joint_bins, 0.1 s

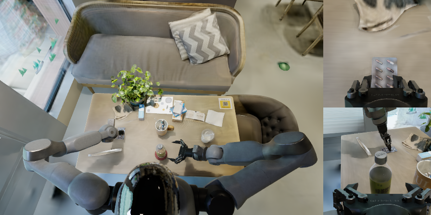R joints -136 -34 44 130 56 14 4, 262 -55 187, 21 79 -57, 97 -26 -1, 100. L joints -1 -23 82 -104 -118 18 -40, 423 315 12, 31 1 -95, 1 -100 0, 47. Camera 12 -33 1296, 44 3 -90, 3 -100 -2

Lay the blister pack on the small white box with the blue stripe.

128 128 128 128 128 128 128 251 125 130 127 124 126 130 125 108
